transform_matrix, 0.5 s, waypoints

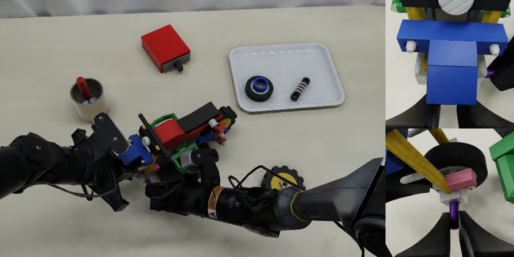R 219 58 73, 35 80 -49, 37 -60 -72, 8. L 254 116 93, 28 -47 -83, -85 -52 1, 18. Camera -6 20 737, 47 -5 -88, -4 -100 4
right matrix: 0.862 0.367 0.350 0.219 -0.072 -0.595 0.800 0.058 0.502 -0.715 -0.486 0.073; gripper: 0.008
left matrix: 0.437 -0.855 0.280 0.254 -0.711 -0.519 -0.475 0.116 0.551 0.008 -0.834 0.093; gripper: 0.018

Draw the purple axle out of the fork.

right matrix: 0.862 0.367 0.350 0.203 -0.068 -0.602 0.796 0.046 0.503 -0.710 -0.494 0.071; gripper: 0.000
left matrix: 0.437 -0.857 0.273 0.252 -0.711 -0.515 -0.479 0.115 0.551 0.015 -0.834 0.093; gripper: 0.017
